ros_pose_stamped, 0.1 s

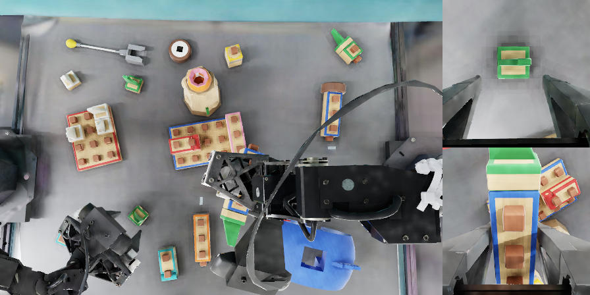R -5 -59 227, 4 24 -97, 28 93 24, 31. L -95 170 52, 38 -32 -87, -64 -77 1, 51. Camera -13 -23 721, 12 0 -99, 2 -100 0
right_pose: {position: {x: -0.0050, y: -0.0586, z: 0.2267}, orientation: {x: 0.143, y: 0.982, z: 0.121, w: 0.005}}
right_gripper: {position: 0.0310}
left_pose: {position: {x: -0.0953, y: 0.1703, z: 0.0516}, orientation: {x: 0.910, y: -0.326, z: 0.238, w: 0.089}}
left_gripper: {position: 0.0514}

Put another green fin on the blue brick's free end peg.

right_pose: {position: {x: -0.0050, y: -0.0587, z: 0.2264}, orientation: {x: 0.144, y: 0.982, z: 0.121, w: 0.005}}
right_gripper: {position: 0.0000}
left_pose: {position: {x: -0.0929, y: 0.1683, z: 0.0455}, orientation: {x: 0.909, y: -0.329, z: 0.239, w: 0.091}}
left_gripper: {position: 0.0520}
